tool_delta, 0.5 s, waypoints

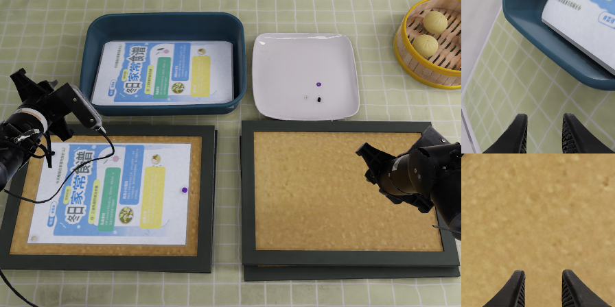R 263 738 284, -3 96 29, 73 22 -65, 22. L -335 737 467, -1 58 81, 46 73 -51, 20. Camera 866, 0 91 41, 100 0 0

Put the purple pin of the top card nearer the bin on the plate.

R477418512501492452503 L456518482494469458495
